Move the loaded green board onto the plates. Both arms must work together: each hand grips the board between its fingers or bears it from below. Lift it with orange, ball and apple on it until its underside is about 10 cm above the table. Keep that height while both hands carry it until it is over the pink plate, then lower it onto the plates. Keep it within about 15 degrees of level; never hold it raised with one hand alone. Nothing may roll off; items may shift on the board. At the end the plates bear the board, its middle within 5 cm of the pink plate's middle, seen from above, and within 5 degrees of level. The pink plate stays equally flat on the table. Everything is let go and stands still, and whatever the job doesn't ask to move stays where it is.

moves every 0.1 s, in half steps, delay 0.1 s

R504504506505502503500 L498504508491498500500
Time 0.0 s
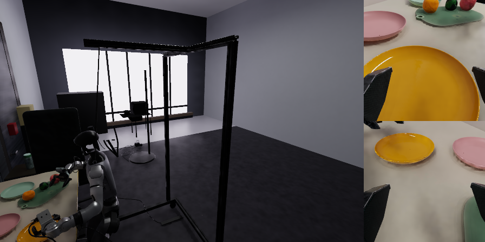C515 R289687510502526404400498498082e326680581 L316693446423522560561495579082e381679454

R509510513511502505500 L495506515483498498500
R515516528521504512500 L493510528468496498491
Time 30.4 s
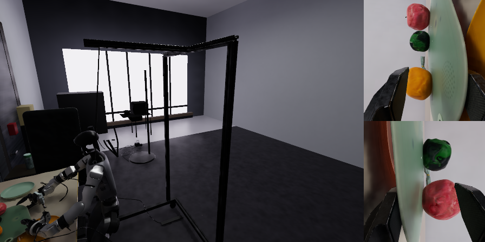C515 R249700478459510409489401494064e301670538 L286698446405507532509599505063e363676452

R493502505499500502517 L501498494500498500514
R496504503500500500505 L500500496
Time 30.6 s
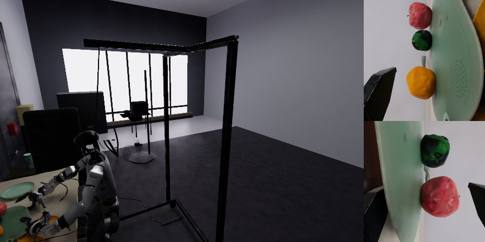C515 R249699479458509410490401494081e301670538 L286698446405506531508600506075e363676451

R497504501 L500502496
R499504502
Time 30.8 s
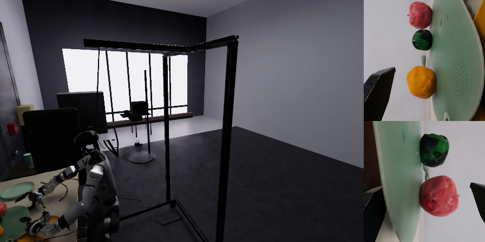C515 R248699479458509410490401494081e301670538 L286698446405506531508599506075e363676451

R500504500
R505504512 L510500503
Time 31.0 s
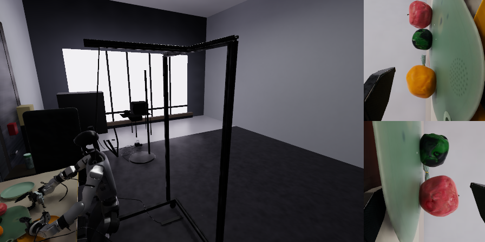C515 R248699479458509410490401495081e301670538 L286698446405506531508599505076e363676451

R511504523 L522500506
R521504544 L539498510500500500505
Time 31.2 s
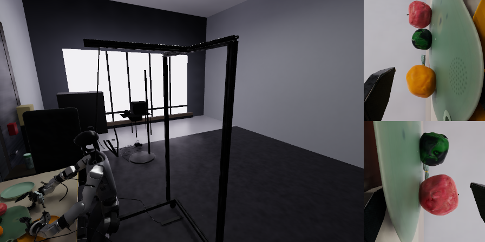C515 R249699481459508409491401496081e302673542 L288698446405507531509599505076e365676451

R528500552e534552599 L548496515500500500505
R529486550 L548482517500502500505
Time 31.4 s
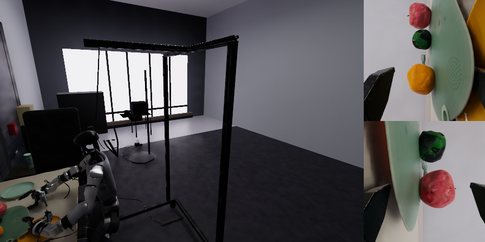C515 R251699486458508409491400496081e304677550 L292697446405506531508600505079e370677451

R527470549 L543468517
R525446544 L535444515
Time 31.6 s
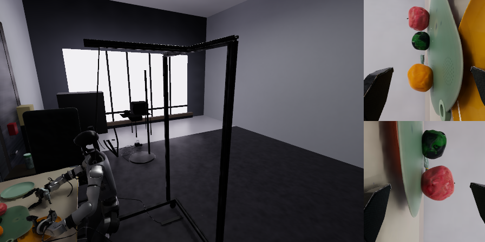C515 R253699491459512410489401492081e307679558 L297697448406510531512599504081e376676451

R519422538494500499500 L528420511501500507500
R511430519490500502500 L514436507503500508500
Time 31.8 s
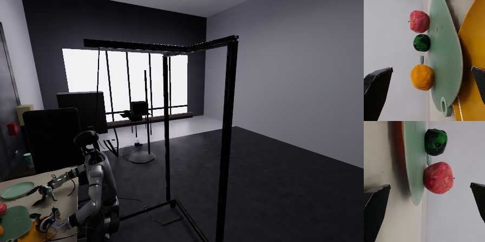C515 R256695494459513410489401491081e309680563 L300692449406510531511599504081e380675451

R504456506491500500500 L505464504504498506500
R499482502494500499500 L500486500
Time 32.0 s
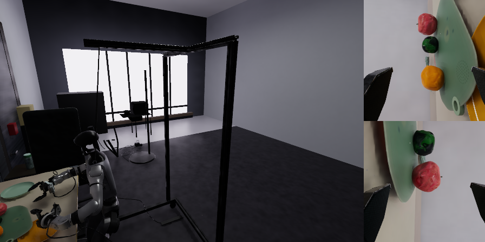C515 R256691495459511409489401493081e310679565 L300688449405508532509599504081e382673450

R497490505 L501494498
R496490505 L501496498
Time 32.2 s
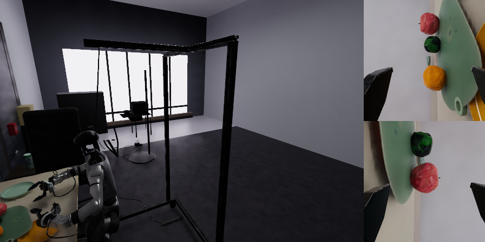C515 R256691495459511409489401493081e310679565 L300688449405507531509599505081e383673450

R496490505 L501496498
R496492503
